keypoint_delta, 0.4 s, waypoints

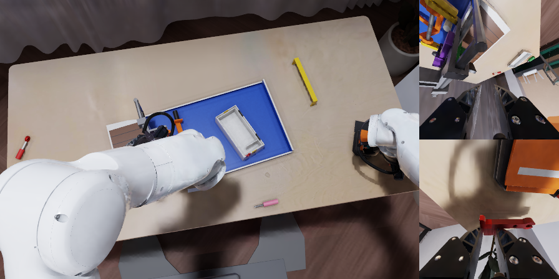R 542 956 254, 49 87 -8, 17 0 98, 20. L -201 790 234, -70 67 25, -46 -15 -88, 22. Camera 999, 0 95 32, 100 0 0

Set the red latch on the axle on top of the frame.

R497476500501501519495501480 L478488507523523511528517509
